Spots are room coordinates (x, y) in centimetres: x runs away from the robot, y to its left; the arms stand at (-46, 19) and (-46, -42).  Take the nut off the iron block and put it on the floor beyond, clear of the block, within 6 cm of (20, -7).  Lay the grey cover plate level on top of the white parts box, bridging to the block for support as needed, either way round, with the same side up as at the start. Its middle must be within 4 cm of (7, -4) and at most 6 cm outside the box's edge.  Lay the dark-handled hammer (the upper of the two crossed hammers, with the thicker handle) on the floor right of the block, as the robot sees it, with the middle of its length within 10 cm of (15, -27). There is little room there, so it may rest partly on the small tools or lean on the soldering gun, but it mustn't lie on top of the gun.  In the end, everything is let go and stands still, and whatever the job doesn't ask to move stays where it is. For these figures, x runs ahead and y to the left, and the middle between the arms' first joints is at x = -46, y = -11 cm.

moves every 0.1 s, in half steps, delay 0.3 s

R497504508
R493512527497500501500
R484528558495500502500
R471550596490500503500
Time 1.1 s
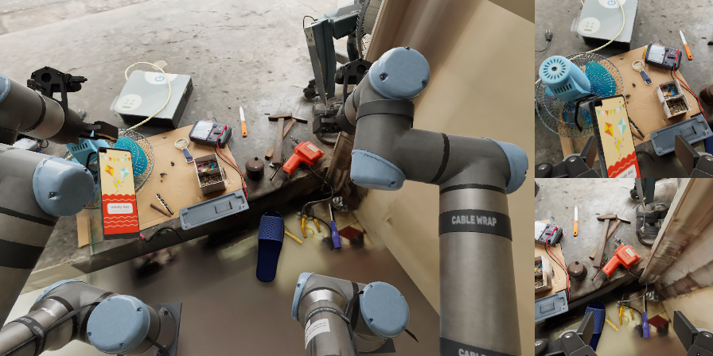C556 R544632375498588547600500504088 L397632371498588548600500503087

R455576630488500504500
R430608660484498503500
R404642679482498502500
R417620641487498502500
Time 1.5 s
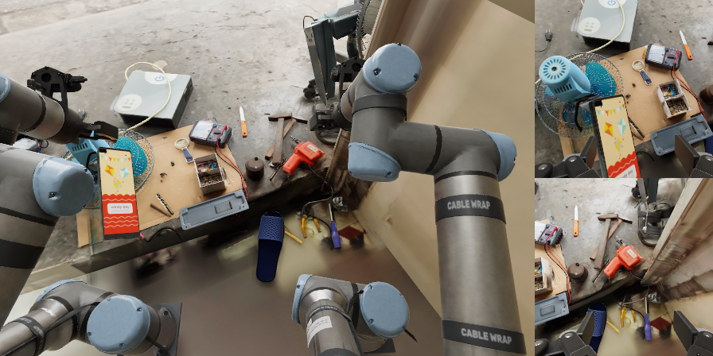C556 R542636383497589545600502504088 L397632371498588548600500503087

R396648642485500501500
R372676638485500499500
R393646607487500500500
R371678603486500497500
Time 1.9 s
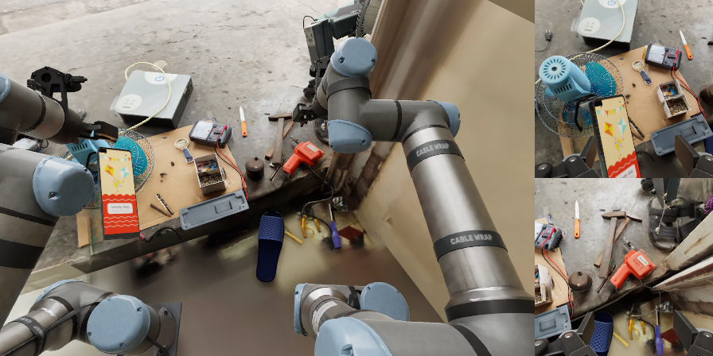C556 R532651402496592538600503504088 L397632371498588548600500503087

R356702592486500497500
R383664569491500497500
R370686559489498496500
R366692545491498497500
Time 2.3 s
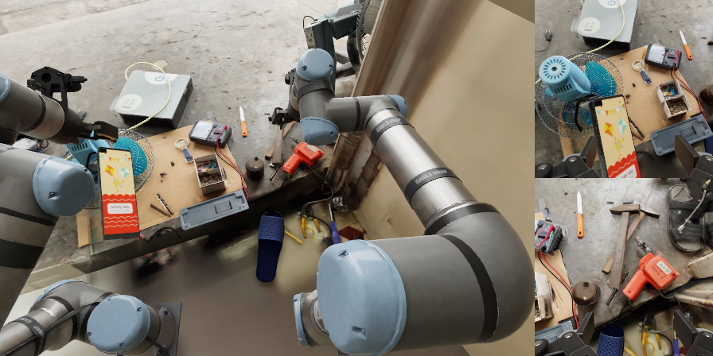C556 R518672416496594533600503504088 L397632371498588548600500503087

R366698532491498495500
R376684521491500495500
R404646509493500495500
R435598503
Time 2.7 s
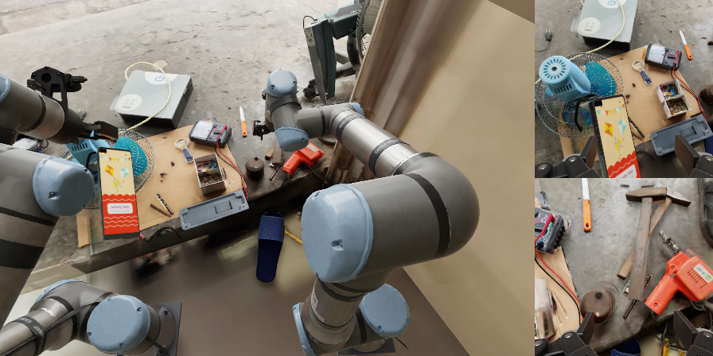C556 R502694423497596528600502505088 L397632371498588548600500503087

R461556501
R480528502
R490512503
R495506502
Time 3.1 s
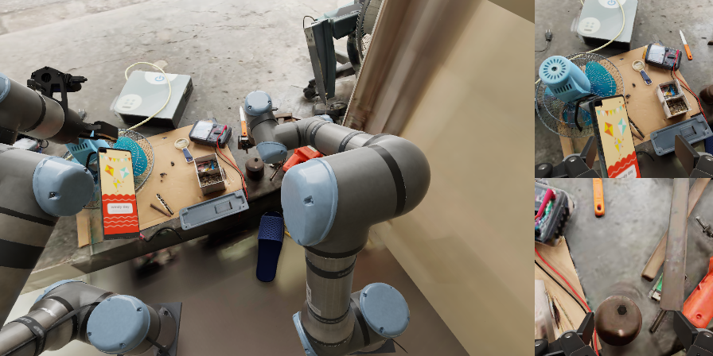C556 R491711424499597525600500505088 L397632371498588548600500503087

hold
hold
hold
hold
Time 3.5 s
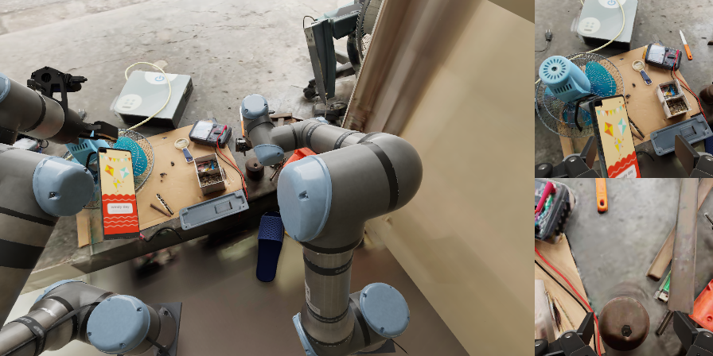C556 R490713424499597525600500505088 L397632371498588548600500503087

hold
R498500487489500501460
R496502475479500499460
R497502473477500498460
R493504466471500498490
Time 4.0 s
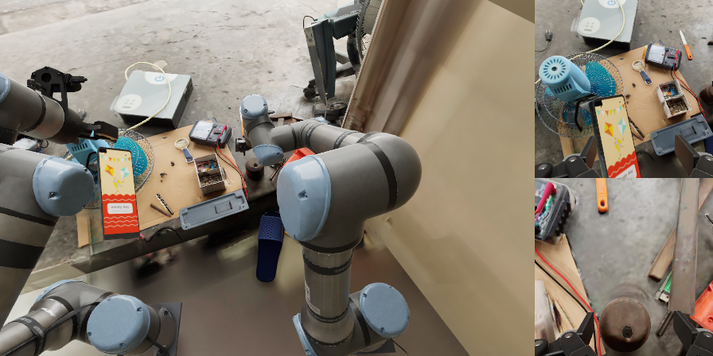C556 R490713425499597525600500505088 L397632371498588548600500503087

R492504461466500499460
R495504466470500500473
R496516475478500501487
R499526485485500499486
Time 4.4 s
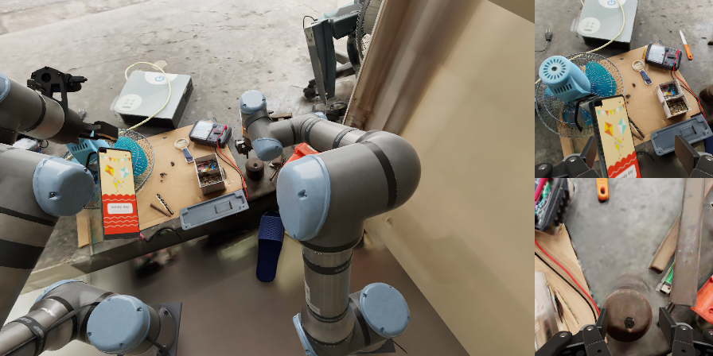C556 R489713421500599515600500505048 L397632371498588548600500503087

R499528491492500499493
R499526496
R501522496
R501516498
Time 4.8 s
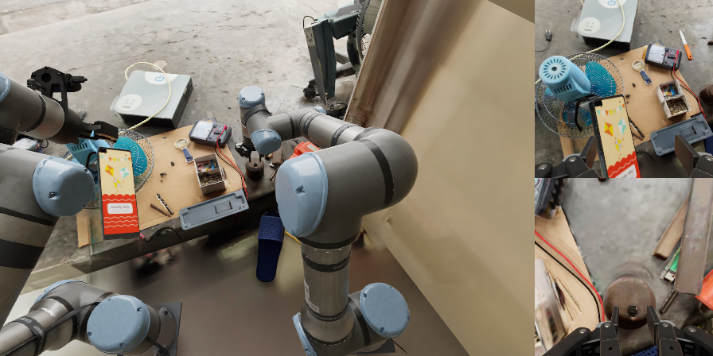C556 R488715418500600506600500505034 L397632371498588548600500503087

R501512498
R501508496500500500466
R501506496500500500466
R501504496500500500466
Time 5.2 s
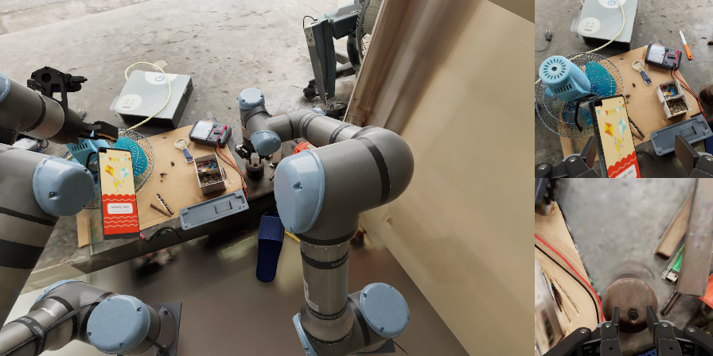C556 R488717418500600506600500505034 L397632371498588548600500503087

R501502498
R501502498500500500478
R500500500500500500493
hold
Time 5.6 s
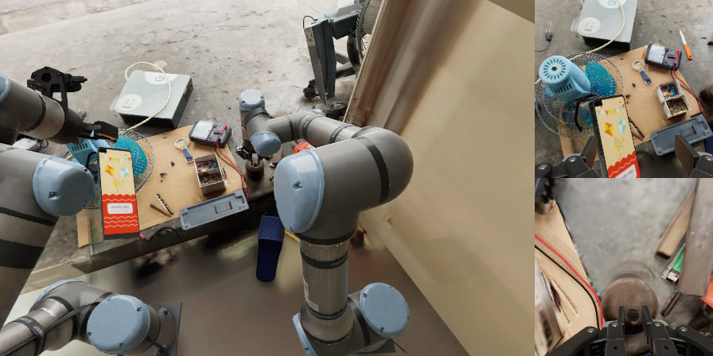C556 R488718418500600506600500505007 L397632371498588548600500503087

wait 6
R491480514
R482460528
R475440540
R468430548
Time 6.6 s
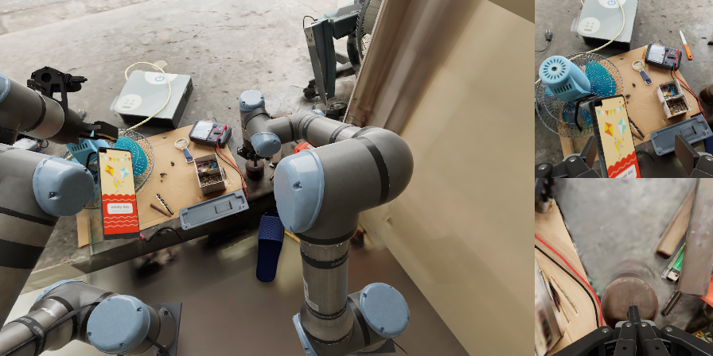C556 R488718418500600505600500505000 L397632371498588548600500503087

R476442538
R482460528
R490478516
R495490509
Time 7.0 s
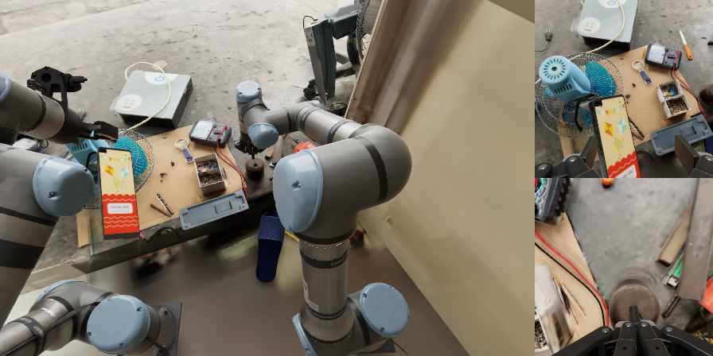C556 R485711423500600506600500505000 L397632371498588548600500503087

R497496503
hold
hold
hold
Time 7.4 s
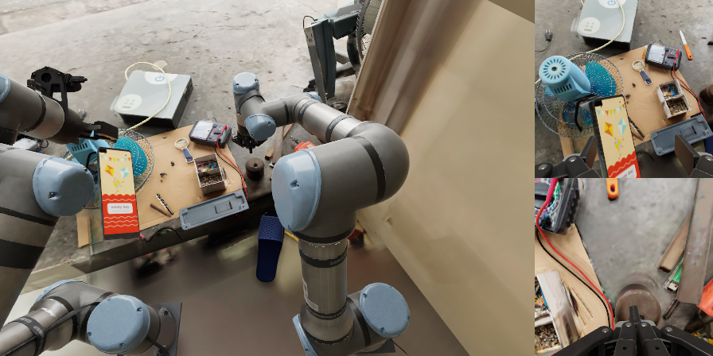C556 R484708425500600506600500505000 L397632371498588548600500503087

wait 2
R503502499500500500534
R503504499500500500534
R503504497500500500534
R504506495500500500534
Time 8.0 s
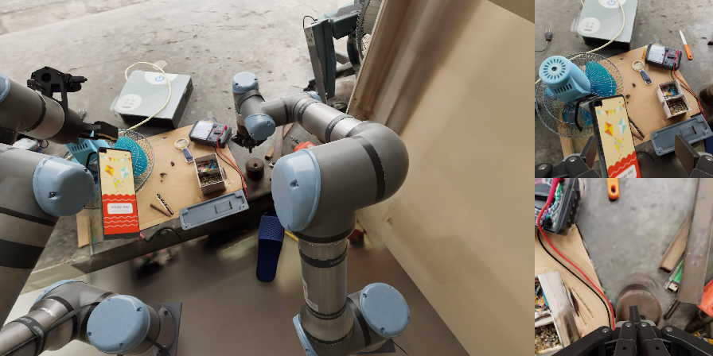C556 R484708425500600506600500505000 L397632371498588548600500503087

R504506495500500500523
R504506495500500500507
R504504495
R506504496
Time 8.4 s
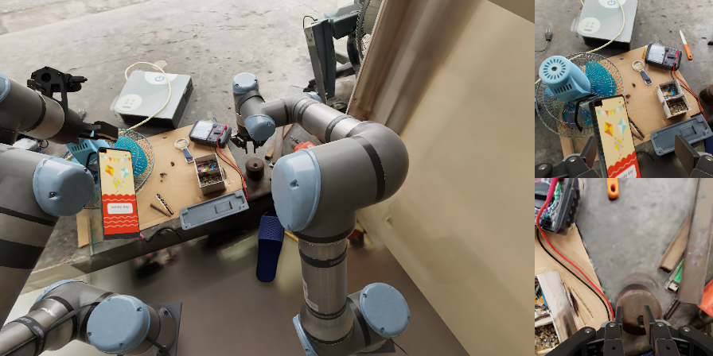C556 R484708424500600506600500505034 L397632371498588548600500503087

R506504496
R506504496
R506502496
R506502496
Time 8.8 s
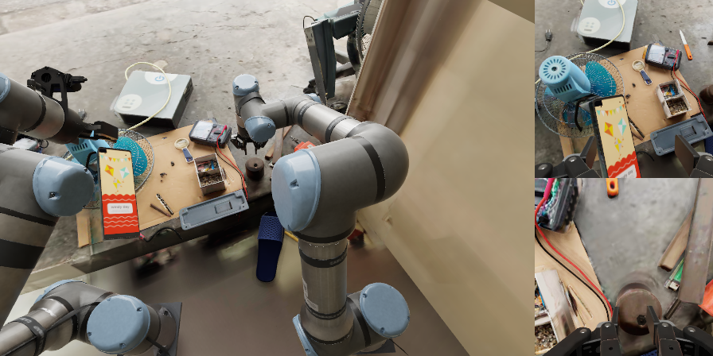C556 R484709424500600505600500505034 L397632371498588548600500503087

R504502495
R504502495
R504504495
R506504496
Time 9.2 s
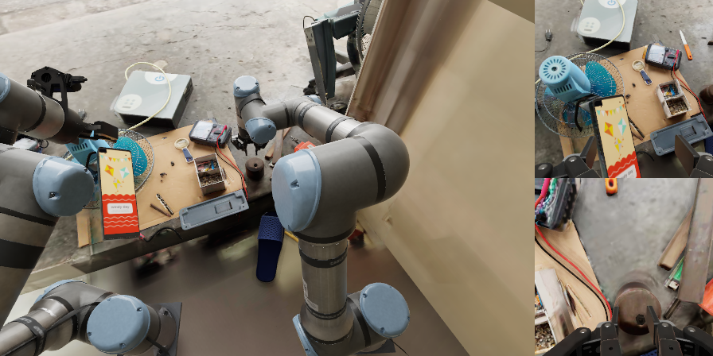C556 R485710423500600505600500505034 L397632371498588548600500503087

R506504496
R506504496
R506502496
R504502495
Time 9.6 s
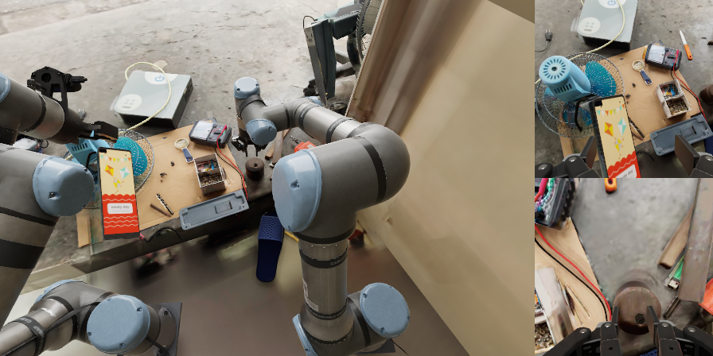C556 R485711423500600505600500505034 L397632371498588548600500503087

R504502495
R504502495
R504502495
R506502496
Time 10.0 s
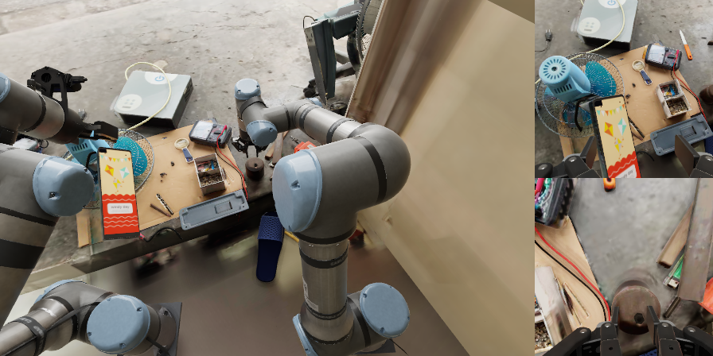C556 R486712422500600505600500505034 L397632371498588548600500503087

R506502496
R506504496
R506504496
R504504495
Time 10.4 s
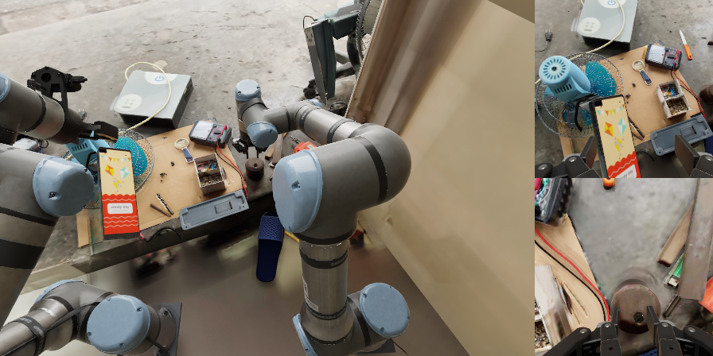C556 R486712421500600505600500505034 L397632371498588548600500503087

R504504495
R504502495
R504502495
R506502496
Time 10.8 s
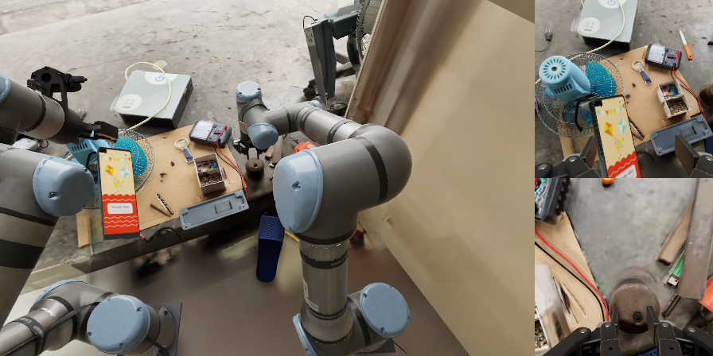C556 R486713421500600505600500505034 L397632371498588548600500503087

R506502496
R506504496
R506504496
R504504495
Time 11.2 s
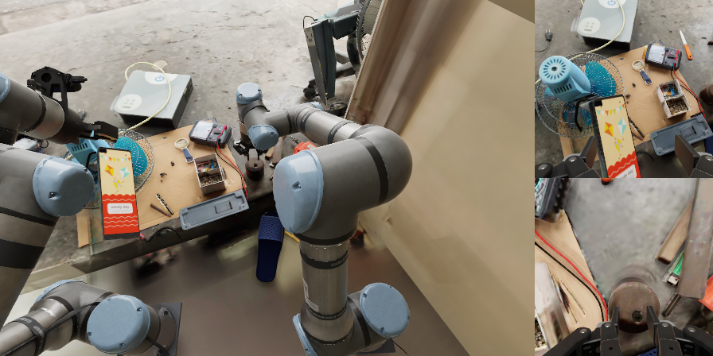C556 R487714420500600505600500505034 L397632371498588548600500503087

R504504495
R504502495
R504502495
R506502496499500502500
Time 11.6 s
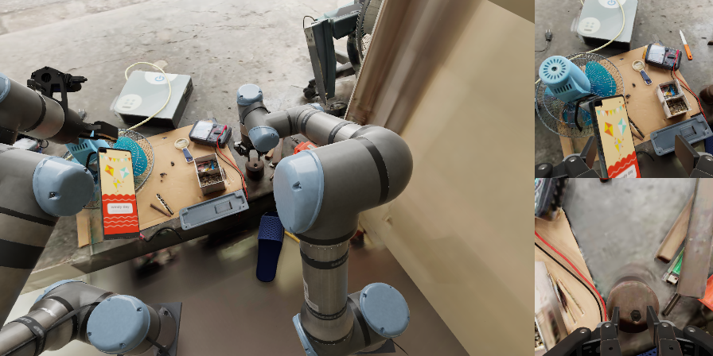C556 R487714420500600505600500505034 L397632371498588548600500503087

R506502496
R506504496
R504504495
R504504495
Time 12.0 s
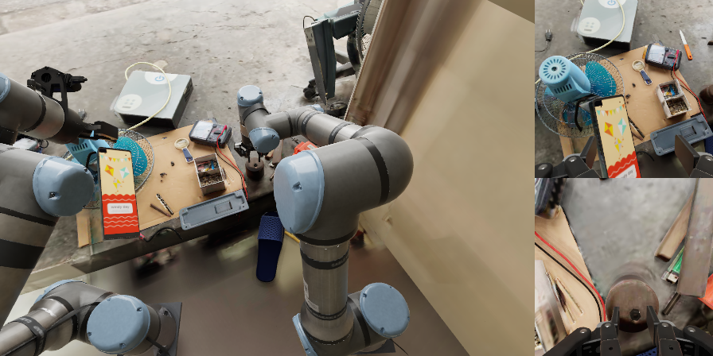C556 R488715419500600505600500505034 L397632371498588548600500503087

R504504495
R503502497
R503502497
R503504499
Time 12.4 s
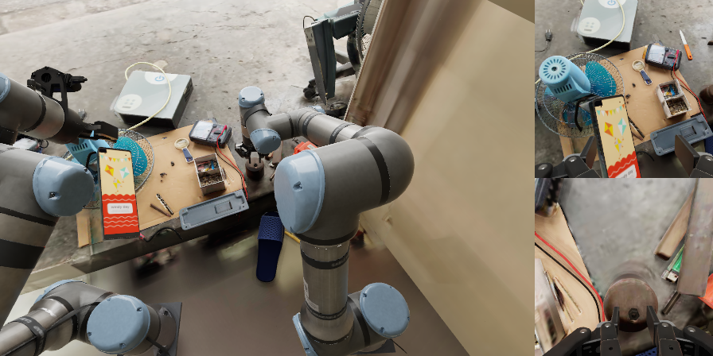C556 R488716419500600505600500505034 L397632371498588548600500503087

R501504498
R500506500
R500504500
R500506500
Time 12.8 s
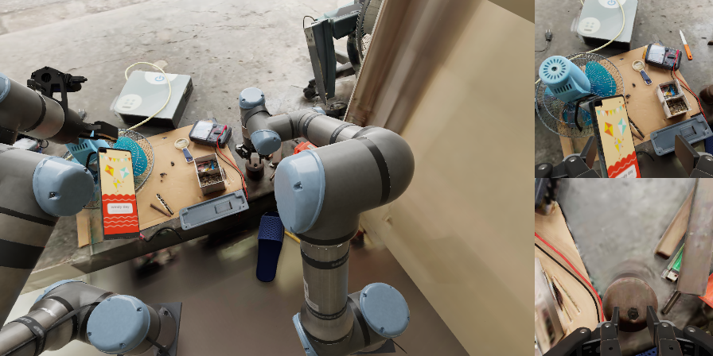C556 R488716418500600505600500505034 L397632371498588548600500503087

R501508498
R501508498
R501508498
R501506498
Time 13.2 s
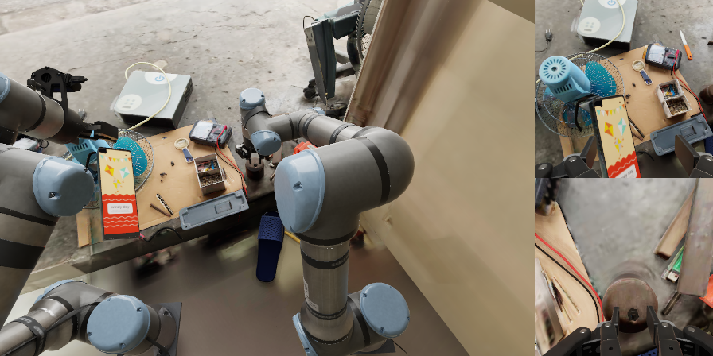C556 R488717418499600505600500505034 L397632371498588548600500503087

R500508500
R500508500
R500508500
R501510498
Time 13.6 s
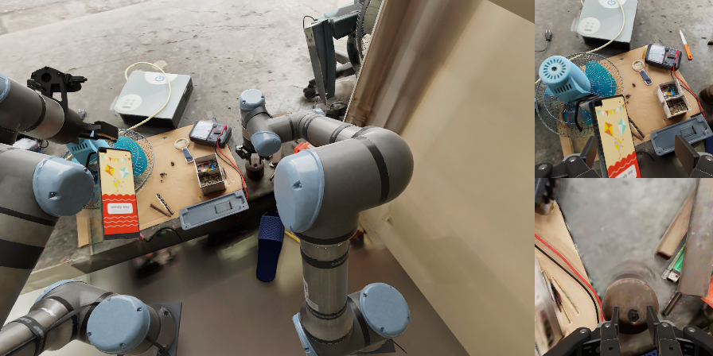C556 R488718418499600505600500505034 L397632371498588548600500503087

R501508498
R501508498
R501508498
R501508498
